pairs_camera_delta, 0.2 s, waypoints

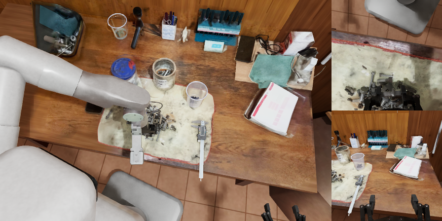R 319 275 643, 5 -77 63, 100 6 0, 70. L -81 91 916, 5 42 90, -100 3 4, 37. Camera 949, 0 -40 -92

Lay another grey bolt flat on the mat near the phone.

L: position x=-28 y=-32 z=+17 rotation rx=-1.2 ry=-6.9 rz=-19.9 grip=-6
